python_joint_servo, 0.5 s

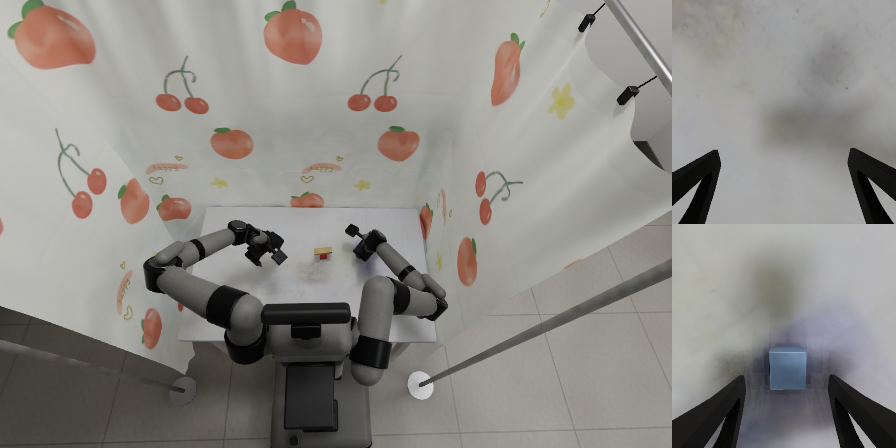R joints -14 45 -33 -112 2 65 -38, 433 -186 34, 16 20 -97, 78 -63 0, 57. L joints -68 56 -87 -100 -13 -6 -58, 369 182 134, -9 -9 -99, -74 68 0, 89. Camera -199 -46 1370, 50 -2 -87, -2 -100 1
right.servo_j([-0.251, 0.785, -0.575, -1.955, 0.041, 1.134, -0.671])
right.gripper.move(0.057)
left.servo_j([-1.194, 0.976, -1.518, -1.746, -0.222, -0.113, -1.009])
left.gripper.move(0.089)

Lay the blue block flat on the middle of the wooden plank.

right.servo_j([-0.248, 0.749, -0.584, -1.900, 0.016, 1.104, -0.669])
left.gripper.move(0.090)
